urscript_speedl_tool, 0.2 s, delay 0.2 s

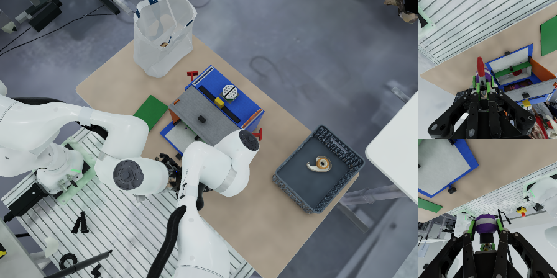R -61 998 150, -48 86 -17, 34 0 -94, 50. L -82 947 141, 29 95 11, -37 0 93, 14. Camera 1183, 0 96 29, 100 0 0

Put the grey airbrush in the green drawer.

speedl(in_tool([0.014, 0.003, 0.020, 0.00, 0.00, 0.00]), a=5) # right
rq_move(225) # right
speedl(in_tool([-0.014, 0.000, -0.036, 0.00, 0.00, 0.00]), a=5) # left
rq_move(255) # left
